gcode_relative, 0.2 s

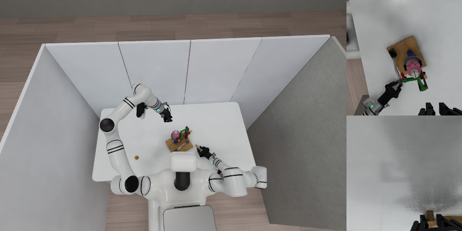R 312 -190 20, 70 47 -53, -57 82 -2, 21. L 385 30 389, 1 -42 -91, 100 -1 1, 16. Camera -120 43 1356, 48 -3 -88, -4 -100 1

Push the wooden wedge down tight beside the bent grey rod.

T1 G91 G1 X2.8 Y2.3 Z-1.3 A0.0 B0.0 C0.0 S21.9
T2 G91 G1 X0.0 Y0.0 Z0.0 A0.0 B0.0 C0.0 S15.5
